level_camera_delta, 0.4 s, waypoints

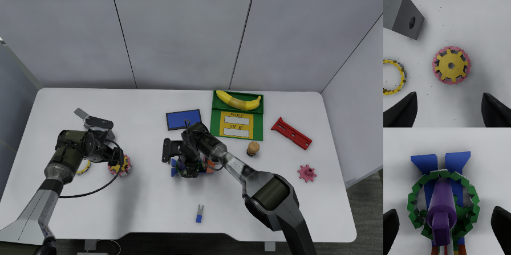R 6 898 329, -7 100 1, 3 -1 100, 90. L -244 782 308, 2 97 25, 97 4 -24, 63. Camera 952, 2 89 46, 100 -2 0

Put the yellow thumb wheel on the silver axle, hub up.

R550422511509512506500 L504585525472478500515
